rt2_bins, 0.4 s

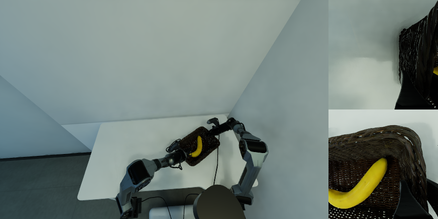R 414 -277 79, 16 44 -88, 52 -80 -30, 26. L 258 -51 76, 32 -20 -93, 50 -79 35, 26. Camera -57 68 962, 65 0 -76, -5 -100 -3

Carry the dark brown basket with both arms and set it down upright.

0 128 128 129 128 129 128 255 128 128 128 127 128 128 255
